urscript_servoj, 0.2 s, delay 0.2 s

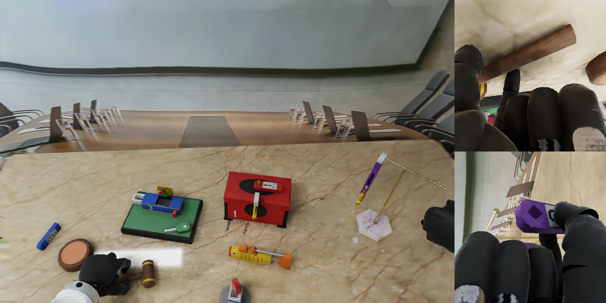R joints -140 -31 121 -108 -130 -9 -23, 401 -480 196, 49 -50 -71, -72 -69 -1, 9, tips 14 -135 183, 14 -155 183, -3 -130 114, 11 -124 105, 25 -126 96. L joints 111 -47 -76 -98 60 5 0, 375 286 10, 8 -37 -93, 98 20 0, 37, tips -22 132 204, -18 170 191, -25 138 99, -4 131 97, 12 130 94. Camera 33 23 810, 70 -2 -71, -5 -100 -2
servoj([-2.4458, -0.5433, 2.1082, -1.8798, -2.2626, -0.1626, -0.3950]) # right
rq_move(231) # right
set_thumb([0.014, -0.135, 0.183]) # right
set_index([0.014, -0.155, 0.183]) # right
set_middle([-0.003, -0.130, 0.114]) # right
set_ring([0.011, -0.124, 0.105]) # right
set_little([0.025, -0.126, 0.096]) # right
servoj([1.9342, -0.8176, -1.3335, -1.7191, 1.0429, 0.0849, -0.0024]) # left
rq_move(165) # left
set_thumb([-0.022, 0.132, 0.204]) # left
set_index([-0.018, 0.170, 0.191]) # left
set_middle([-0.025, 0.138, 0.099]) # left
set_ring([-0.004, 0.131, 0.097]) # left
set_little([0.012, 0.130, 0.094]) # left

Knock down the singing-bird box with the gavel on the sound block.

servoj([-2.4335, -0.5184, 2.0985, -1.8643, -2.2479, -0.1684, -0.4033]) # right
rq_move(255) # right
rq_move(255) # left
set_thumb([-0.008, 0.143, 0.198]) # left
set_index([-0.010, 0.155, 0.184]) # left
